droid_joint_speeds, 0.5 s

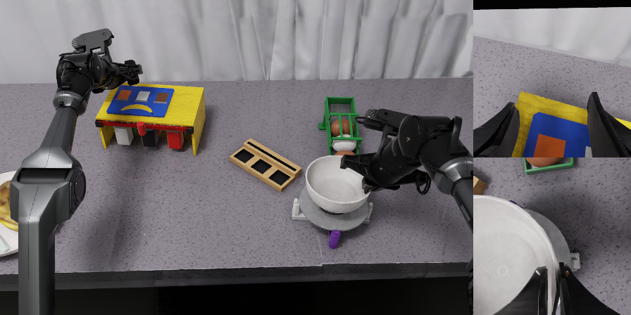R joints 4 76 -66 6 60 12, 319 -252 118, 42 10 -90, -13 -98 -17, 8. L joints 0 135 -140 -7 47 -7, 645 273 133, 79 -7 -61, 7 -98 21, 61. Camera -251 0 726, 72 0 -69, 0 -100 0

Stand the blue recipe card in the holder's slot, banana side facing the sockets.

[0.00, 0.00, 0.00, 0.00, 0.00, 0.00, 1.00, 0.01, 0.02, -0.03, 0.00, 0.01, 0.00, 0.41]
